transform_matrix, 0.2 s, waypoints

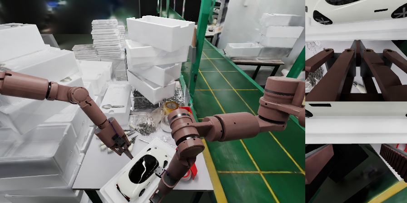R 285 -39 82, 12 14 -98, 75 -67 0, 81. L 413 98 106, -12 -43 -89, -74 64 -21, 0. Base. Camera 58 -2 675, 79 0 -61, 0 -100 0
right matrix: 0.655 0.745 0.124 0.285 0.733 -0.667 0.136 -0.039 0.184 0.002 -0.983 0.082; gripper: 0.081
left matrix: -0.665 -0.736 -0.125 0.413 -0.632 0.644 -0.431 0.098 0.398 -0.208 -0.894 0.106; gripper: 0.000
base: 0.000 0.000 0.000

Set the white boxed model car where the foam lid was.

right matrix: 0.670 0.732 0.124 0.286 0.720 -0.681 0.131 -0.027 0.180 0.002 -0.984 0.080
left matrix: -0.684 -0.717 -0.131 0.417 -0.612 0.663 -0.432 0.107 0.397 -0.216 -0.892 0.104
